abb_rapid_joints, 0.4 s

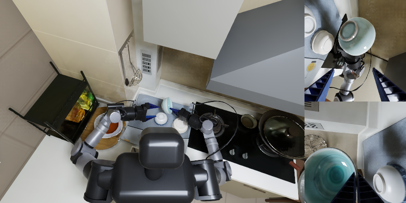R joints -15 -34 3 -89 -107 47 -85, 483 -142 137, 66 73 -19, -2 -23 -97, 5. L joints -34 41 -22 -105 95 50 28, 415 -30 228, 28 -91 -32, 38 -20 90, 77. Camera -93 18 1225, 51 -2 -86, -1 -100 2
T_ROB_R: MoveAbsJ [-15.2,-33.7,2.8,-88.6,-107.2,46.9,-85.3], vmax, fine, tool0;
T_ROB_R: g_MoveTo 4.8;
T_ROB_L: MoveAbsJ [-34.1,41.0,-21.9,-105.1,95.2,49.6,28.4], vmax, fine, tool0;
T_ROB_L: g_MoveTo 76.7;

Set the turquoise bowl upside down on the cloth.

T_ROB_R: MoveAbsJ [-1.9,-14.8,-4.1,-89.0,-124.3,53.0,-99.3], vmax, fine, tool0;
T_ROB_R: g_MoveTo 0.0;
T_ROB_L: MoveAbsJ [-33.3,39.9,-20.9,-105.1,95.4,50.1,29.2], vmax, fine, tool0;
T_ROB_L: g_MoveTo 77.5;
